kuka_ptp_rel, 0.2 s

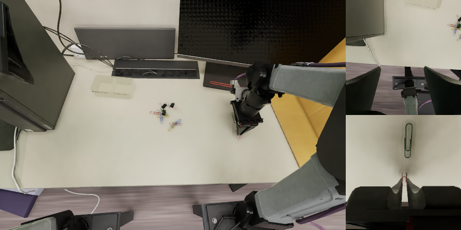R joints -11 104 63 -49 1 -11, 266 -291 23, 0 -1 -100, 0 -100 1, 8. L joints 11 84 111 -88 4 9, 270 274 323, 48 2 -87, 2 -100 -1, 87. Camera 57 -5 544, 48 -8 -87, -7 -100 5

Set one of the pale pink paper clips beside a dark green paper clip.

R: PTP_REL {A1 0.07, A2 -0.09, A3 0.07, A4 -0.05, A5 0.01, A6 0.05}
R: GRIP(2.4)
